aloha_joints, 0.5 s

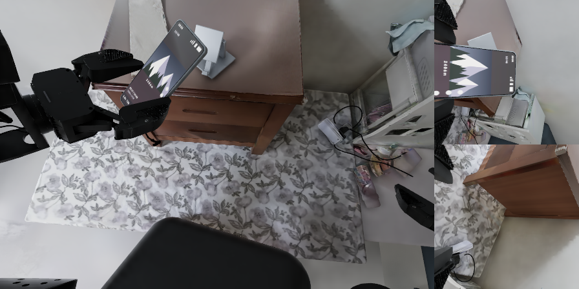R joints 49 -30 -87 -147 -49 63 55, 265 -432 433, 73 33 -60, 42 -91 2, 82. L joints -1 93 39 -141 121 42 5, 374 103 612, 57 -72 -40, -79 -61 -2, 73. Camera 163 -2 931, 31 1 -95, 3 -100 0
[-0.022, 1.626, 0.677, -2.460, 2.111, 0.729, 0.085, 0.89, 0.850, -0.530, -1.514, -2.574, -0.863, 1.092, 0.965, 1.00]

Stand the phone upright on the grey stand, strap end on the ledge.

[0.434, 1.941, 0.834, -2.431, 1.963, 0.253, 0.523, 0.61, 0.850, -0.530, -1.514, -2.574, -0.863, 1.092, 0.965, 1.00]
